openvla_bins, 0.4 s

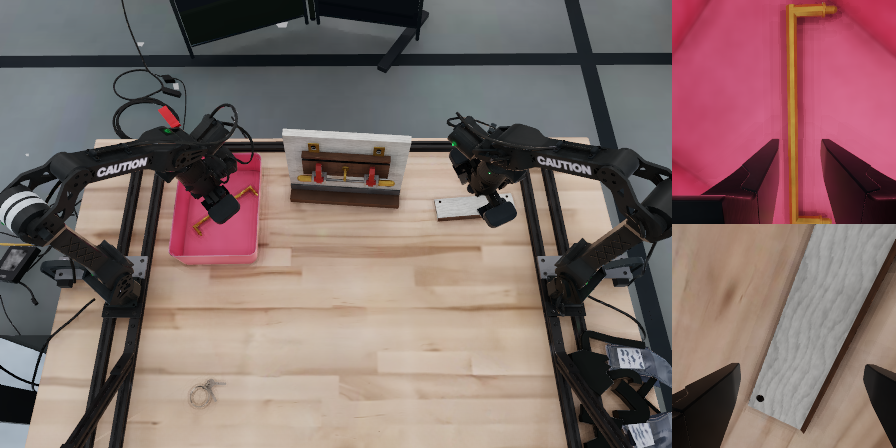R 298 -61 1100, -1 28 96, 42 87 -25, 66. L -263 -57 1108, 14 32 94, 64 70 -33, 21. Camera 1041, -1 -41 -91

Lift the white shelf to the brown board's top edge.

133 129 130 118 138 149 210 128 128 128 128 128 128 63
